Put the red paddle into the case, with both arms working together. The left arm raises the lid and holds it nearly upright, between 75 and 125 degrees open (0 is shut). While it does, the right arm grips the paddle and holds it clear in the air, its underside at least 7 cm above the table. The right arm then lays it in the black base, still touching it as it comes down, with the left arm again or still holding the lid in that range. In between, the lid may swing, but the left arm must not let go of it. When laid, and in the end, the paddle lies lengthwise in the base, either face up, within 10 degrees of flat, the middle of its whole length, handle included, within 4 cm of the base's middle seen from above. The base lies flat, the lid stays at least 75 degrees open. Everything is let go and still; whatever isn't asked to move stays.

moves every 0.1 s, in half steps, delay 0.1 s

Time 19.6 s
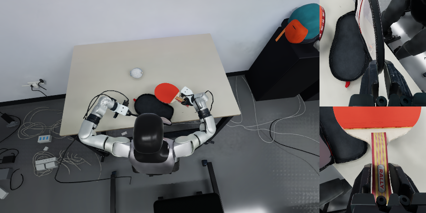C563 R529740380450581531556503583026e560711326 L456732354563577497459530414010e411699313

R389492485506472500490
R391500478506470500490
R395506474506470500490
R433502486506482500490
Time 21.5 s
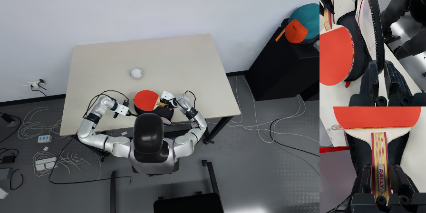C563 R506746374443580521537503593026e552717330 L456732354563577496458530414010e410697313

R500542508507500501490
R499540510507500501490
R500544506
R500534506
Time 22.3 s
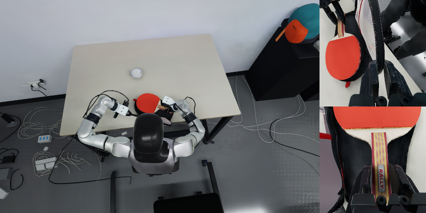C563 R507758376443578524539500592026e551723326 L456732354563577496458530414010e410697313

R494518497
R494518497
R494518497
R496512496
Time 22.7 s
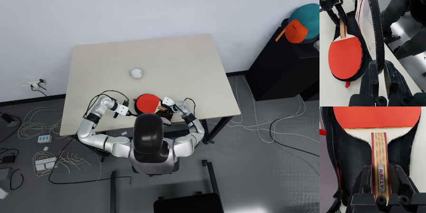C563 R507761376442578525538499592026e550724325 L456732354563577496459530414010e410697313

R497512494
R498510493
R498510493
R498510493
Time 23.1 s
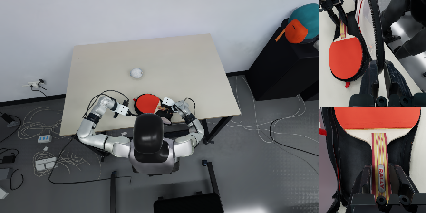C563 R506761377442578525538499593026e550725325 L456732354563577497459530414010e410697313

R498510493
R498510493
R498510493
R498510493
R498510493497500500521
R498510493497500500521
R498508493497500500517
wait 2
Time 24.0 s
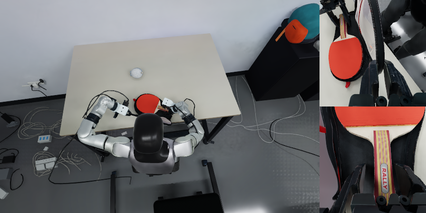C563 R506763376442578524538499592045e550725325 L456732354563577497459530414010e410697313

hold
hold
R507476498
R517456497
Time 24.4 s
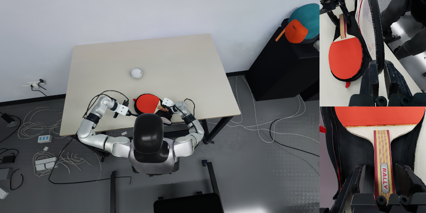C563 R507762375443578524538499592045e551724325 L456732354563577497459530414010e410697313

R527440498 L500500500500500500532
R530438498 L500500500500500500532
R535442498 L497498500500500500523
R541446498 L497494500500500500505
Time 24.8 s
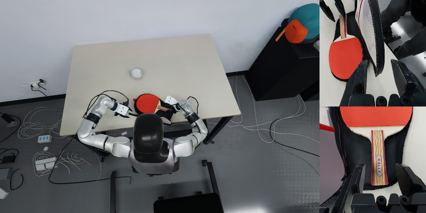C563 R512753375444579524538499592045e555720324 L456732354563577497459530414040e410697312

R545450499 L483478500
R547452500 L469462501
R530466504 L469462501
R511480505 L476472499e500476497
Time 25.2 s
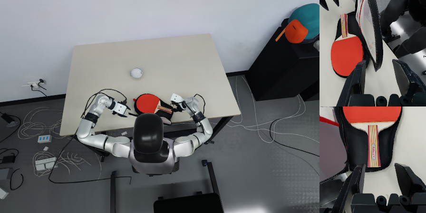C563 R520746374443579524538499592045e559717323 L452727354563577497458530414040e410695312

R503490506 L482480499e500478497
R503490506 L484488496
R503492506 L487494496493500499500
R503492506 L487492496
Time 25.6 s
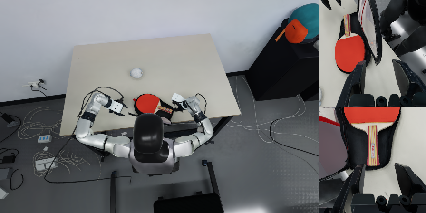C563 R520746374443579524538500593045e560716323 L450723354563577497458531415040e410692312

R503494503 L487490499
R501496501 L490490499
L492492500
L496496499
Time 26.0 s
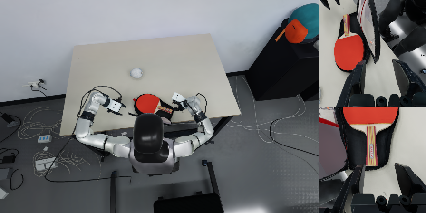C563 R521745375443578525538499592045e560716323 L448722354563577496458530414040e410692312

hold
hold
hold
hold
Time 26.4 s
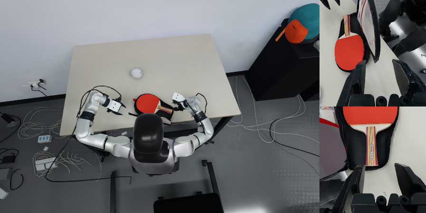C563 R521745375443578525538499592045e560716323 L448721354564577496458530414040e410692312

hold
hold
hold
hold
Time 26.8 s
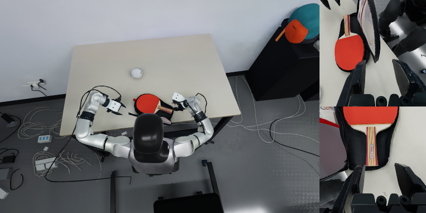C563 R520745375443578525538499592045e560716323 L448721354564577496458530414040e410692312

hold
hold
hold
hold
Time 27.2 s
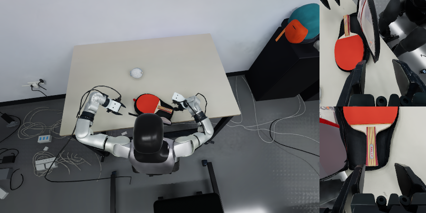C563 R520745375443578525538499592045e560716323 L448721354564577496458530414040e410692312

done
